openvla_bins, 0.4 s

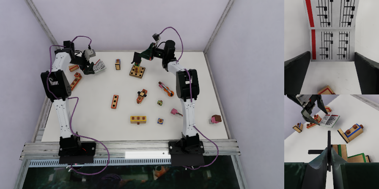R -11 -261 995, -95 -28 12, 24 -45 86, 4. L -355 -183 1083, 59 4 81, 49 77 -39, 72. Camera 928, 2 -48 -88

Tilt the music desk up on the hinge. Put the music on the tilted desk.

127 129 127 130 129 127 0 129 128 128 128 128 128 89
